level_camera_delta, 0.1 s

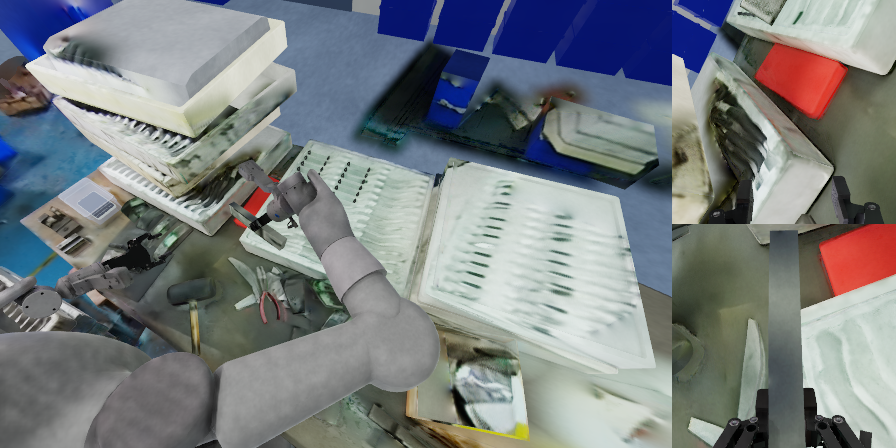R -219 673 423, -57 79 22, 61 23 76, 20. L -493 699 365, 58 36 73, 29 75 -60, 52. Camera 888, 1 85 53, 100 -1 0

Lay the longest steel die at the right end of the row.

R438495493495479505480 L526481498515515507501
